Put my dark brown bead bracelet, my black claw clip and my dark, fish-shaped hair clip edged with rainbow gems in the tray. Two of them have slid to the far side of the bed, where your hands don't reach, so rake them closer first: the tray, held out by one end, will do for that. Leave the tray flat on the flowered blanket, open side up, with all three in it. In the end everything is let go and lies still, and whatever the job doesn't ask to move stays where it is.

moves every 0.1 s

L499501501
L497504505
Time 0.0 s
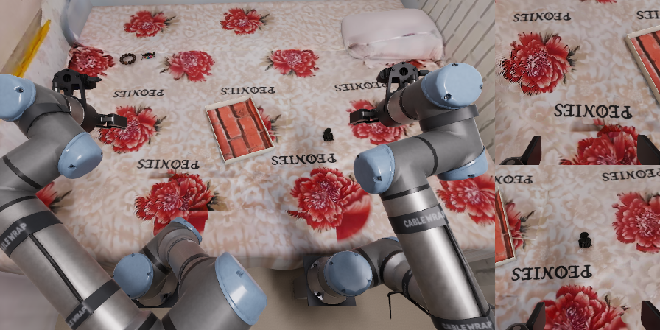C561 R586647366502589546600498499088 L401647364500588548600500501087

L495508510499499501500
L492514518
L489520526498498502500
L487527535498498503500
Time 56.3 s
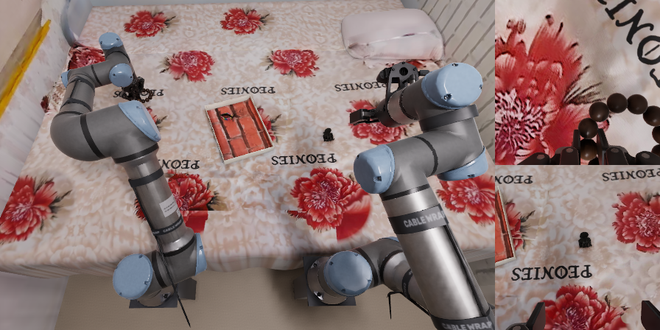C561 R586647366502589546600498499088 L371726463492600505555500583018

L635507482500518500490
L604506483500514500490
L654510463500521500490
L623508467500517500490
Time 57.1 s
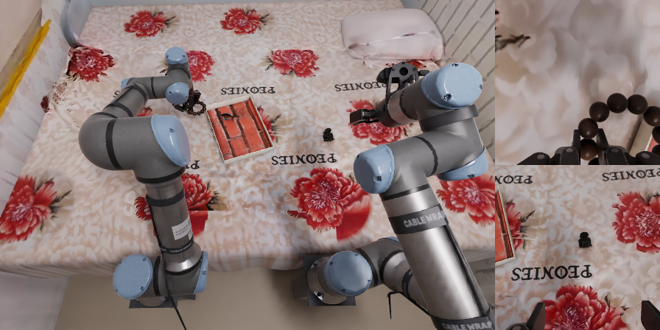C561 R586647366502589546600498499088 L432730448494600507577500564018

L587508451500514500490
L616511423500519500490
L589509437500515500490
L600511420500518500490
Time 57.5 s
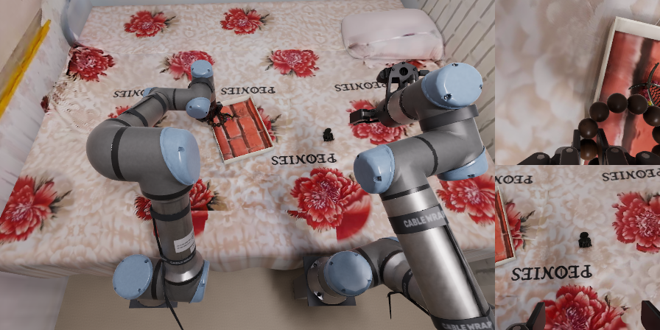C561 R586647366502589546600498499088 L456732435495600507585500553018

L594511416500518500490
L580510424500516500490
L557508443500512500490
L534505463500508500490
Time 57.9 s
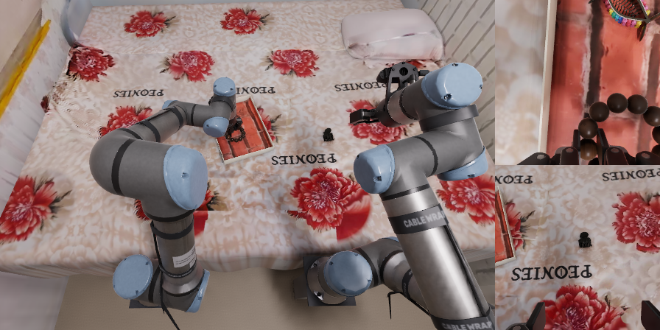C561 R586647366502589546600498499088 L478735415496600508592500540018

L518503480500504500490
L508501490
L504501495
L502500497
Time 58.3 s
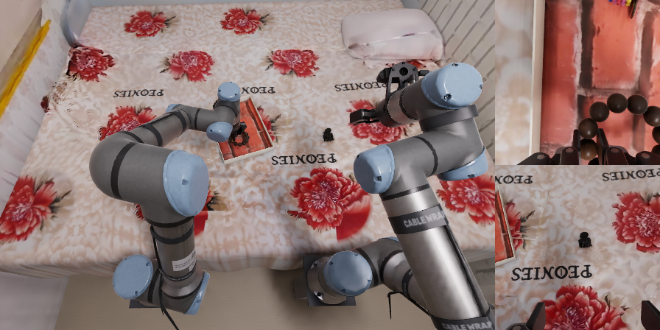C561 R586647366502589546600498499088 L481735412497600508593500538018

hold
hold
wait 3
L499504501
L499508501
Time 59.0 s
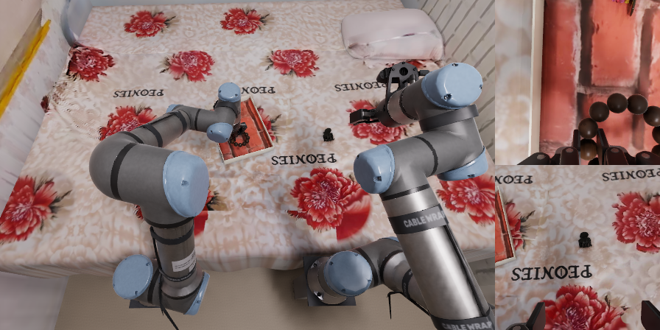C561 R586647366502589546600498499088 L482735411497600508593500537018

L499511501
L499514500
L499515500
L499514500
